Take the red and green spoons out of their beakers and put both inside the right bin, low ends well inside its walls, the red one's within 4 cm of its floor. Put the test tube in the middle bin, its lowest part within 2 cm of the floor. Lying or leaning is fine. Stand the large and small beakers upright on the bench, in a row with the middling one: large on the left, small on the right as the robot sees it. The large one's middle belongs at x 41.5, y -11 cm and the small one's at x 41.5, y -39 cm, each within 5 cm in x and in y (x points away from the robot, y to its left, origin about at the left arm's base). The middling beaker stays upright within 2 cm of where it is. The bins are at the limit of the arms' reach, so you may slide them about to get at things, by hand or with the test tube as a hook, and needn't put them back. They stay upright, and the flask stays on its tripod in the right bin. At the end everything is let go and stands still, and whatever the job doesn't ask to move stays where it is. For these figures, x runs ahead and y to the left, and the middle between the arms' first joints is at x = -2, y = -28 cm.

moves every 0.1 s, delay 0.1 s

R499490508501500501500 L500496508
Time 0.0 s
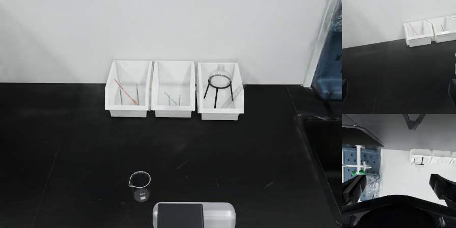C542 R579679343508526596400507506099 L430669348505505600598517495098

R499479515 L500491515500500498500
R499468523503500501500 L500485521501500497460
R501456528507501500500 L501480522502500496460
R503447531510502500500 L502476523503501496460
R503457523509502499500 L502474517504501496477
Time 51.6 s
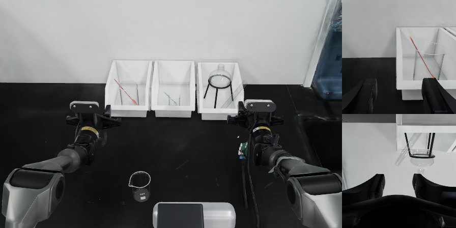C542 R563675462499508600400500499042 L444680465505510599600501494041

R495499526 L500483527
R495499525 L500483527
R495497528501501500500 L501481532503500499500
R495495525 L501478529503500500500
R496499520 L501483522
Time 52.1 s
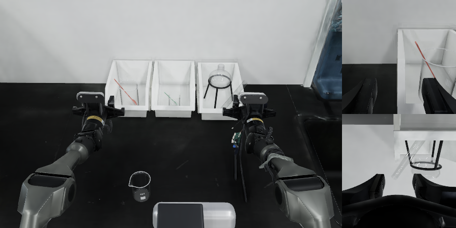C542 R562680475500509600400500500042 L445683480504510599600501496041

R496502516 L500486518
R497503513 L500488514503500499500
R497505510 L500491511504500499500
R498498506 L500484506504500499500
R498490502 L501476502503501500500
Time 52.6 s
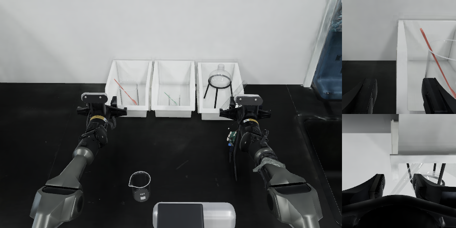C542 R561688481501510600400500501042 L445690487503510599600500497041

R499483500502499500495 L502471500503501501495
R499479500502499500495 L502471499503502501495
R499478500502499500493 L502470499503502500493
R498478500503499500493 L502471499503501500493
R498479500503499500493 L502472499502501500493
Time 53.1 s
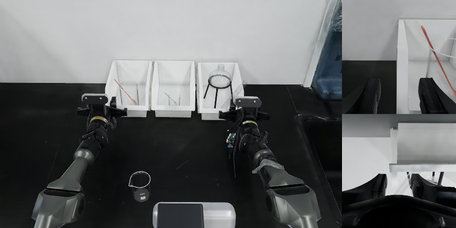C542 R561690482500511599400500500033 L445691488503509600600501497033

R498479500503500500493 L501471499502501500493
R498479499503500500493 L501471499503501500493
R499480499502500500493 L502471499503502500493
R499480499502499500493 L502470499503502500493
R498481499502499500493 L502471499503502500493
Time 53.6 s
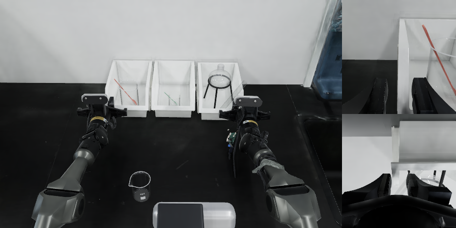C542 R561689482501510599400500501020 L445691488502509600600500498020

R498481499502499500493 L502471499502501500493
R497480499502499500493 L501471499502501500493
R497480499502499500495 L501471499502501501495
R496481499502499499495 L501470499503501500495
R496480499503499500495 L502470499503502500495
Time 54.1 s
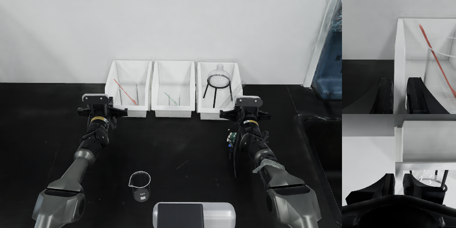C542 R562689482501510599400500501011 L445691488503509600600501497011

R496481499502499500495 L502470499503502500495
R497482495502499500506 L501472495503502500506
R498483491 L499473491
R500485485502500500500 L496475485
R501487481 L494477481503501502500
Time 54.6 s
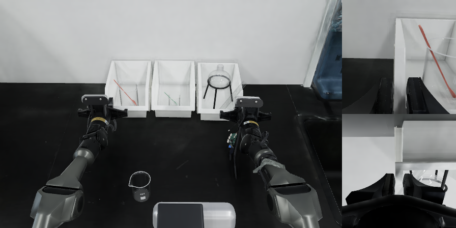C542 R562689480502511599400500502011 L445691486503510599600498497010

R503489475502501499500 L491479476502500502500
R504491471502502499500 L489482472502500503500
R505494467 L487484468502501503500
R506496464501502498500 L486487465502501503500
R506498463 L486489464501501504500
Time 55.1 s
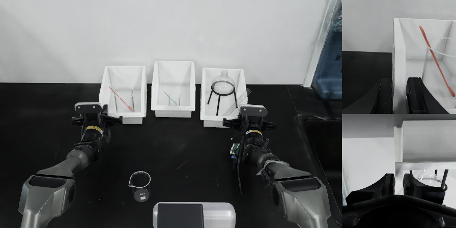C542 R564689470505510599400499505011 L442691476503510599600497498010

R506500463500501499500 L487490463501501504500
R506502462500501499500 L488493463501501504500
R505504462500501499500 L488495463500501503500
R505506462499501499500 L488497462500501503500
R505507462499501499500 L488498462499501503500
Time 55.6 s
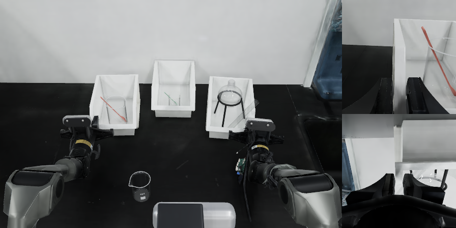C542 R567689455509509599400499509011 L436691462502509600600497498010

R506510461498501498500 L489499464499501504500
R506511461497501498500 L489500465499501503500
R506512460497501499500 L491500470499501504500
R506514462496501499500 L493500474498501503500
R504514472497500499500 L495499482498501503500
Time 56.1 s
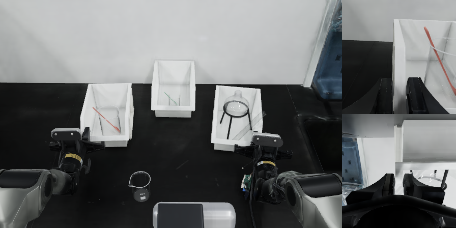C542 R570689440512508599401500512011 L431691449502508600600497498010

R503514475496500499500 L497499486498501503500
R503514476496499500500 L498499488498501504500
R503515476495499499500 L498499489499501504500
R502514482496499499500 L499499491499501504500
R501514485496499499500 L499499493499501504500
